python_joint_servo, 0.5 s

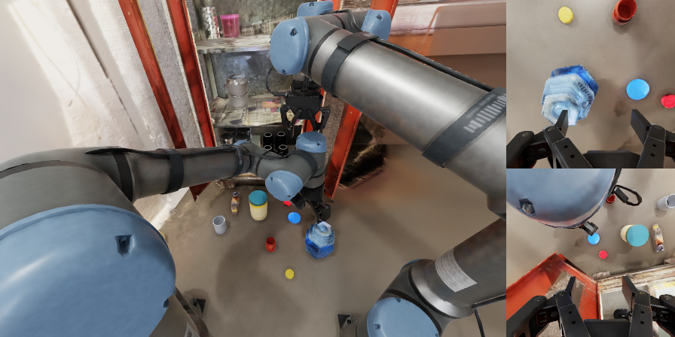R joints -49 -87 -79 -106 89 232, 429 -91 423, 0 -3 -100, 20 98 -3, 59. L joints -126 -93 -112 -60 84 197, 320 -139 170, 1 -13 -99, 80 60 -7, 78. Camera -112 -9 744, 75 12 -65, 11 -99 -6
right.servo_j([-0.856, -1.510, -1.380, -1.847, 1.554, 4.044])
right.gripper.move(0.059)
left.servo_j([-2.192, -1.631, -1.954, -1.047, 1.474, 3.430])
left.gripper.move(0.078)

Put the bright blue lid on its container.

right.gripper.move(0.060)
left.servo_j([-2.079, -1.792, -2.049, -0.755, 1.558, 2.516])
left.gripper.move(0.079)
